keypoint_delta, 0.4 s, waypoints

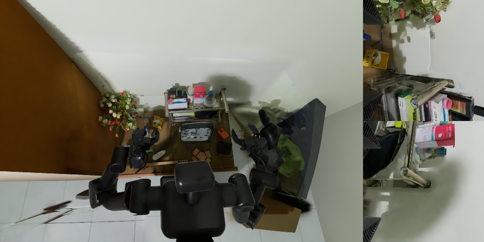R 356 995 320, -31 26 91, 95 -1 32, 103. L -203 997 298, 7 58 82, 100 0 -8, 103. Camera 1344, 0 94 33, 100 0 0

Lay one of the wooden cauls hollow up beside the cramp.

R477537504496526481478515497
